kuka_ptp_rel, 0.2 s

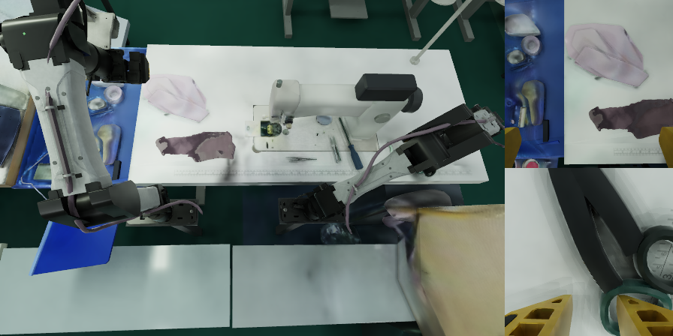R joints -66 128 96 -58 1 18, 174 -619 24, 1 -2 -100, -99 -10 -1, 28. L joints 12 76 98 -84 6 12, 272 270 326, 49 0 -87, -2 -100 -1, 94. Camera -129 -1 840, 31 -5 -95, -2 -100 5

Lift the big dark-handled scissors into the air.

R: PTP_REL {A1 0.11, A2 0.71, A3 -0.03, A4 0.26, A5 0.24, A6 -0.04}
